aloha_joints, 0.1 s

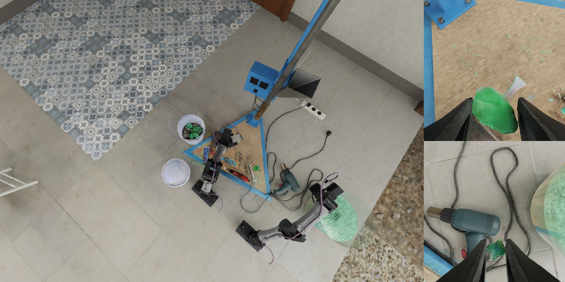R joints -7 127 137 -74 2 3, 510 -302 243, 42 -10 -90, -19 -98 2, 18. L joints 21 112 71 -16 27 43, 461 321 97, 62 -26 -74, -47 -88 -9, 42. Camera 79 228 1362, 19 17 -97, 66 -75 0
[0.361, 1.947, 1.234, -0.280, 0.478, 0.745, 0.47, -0.131, 2.222, 2.388, -1.294, 0.043, 0.054, 0.20]

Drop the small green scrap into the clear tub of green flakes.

[0.312, 1.994, 1.224, -0.253, 0.532, 0.788, 0.43, -0.197, 2.240, 2.431, -1.315, 0.016, 0.025, 0.14]
